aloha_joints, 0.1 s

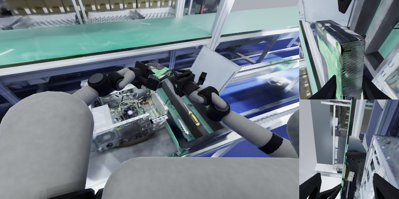R joints -3 51 -31 -135 117 -13 4, 538 -52 358, 85 53 1, 7 -9 -99, 60. L joints -11 54 -18 -133 -36 -6 -38, 542 53 354, 60 -64 -48, -35 32 -88, 29. Torso joints 704. Base. Camera 63 62 693, 69 0 -72, 0 -100 0
[-0.193, 0.949, -0.321, -2.330, -0.632, -0.106, -0.669, 0.32, -0.052, 0.892, -0.533, -2.354, 2.040, -0.220, 0.079, 0.66, 0.704, 0.000, 0.000, 0.000]

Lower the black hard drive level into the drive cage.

[-0.159, 1.070, -0.235, -2.313, -0.521, -0.263, -0.603, 0.00, -0.094, 0.967, -0.514, -2.354, 2.010, -0.135, 0.069, 0.66, 0.704, 0.000, 0.000, 0.000]
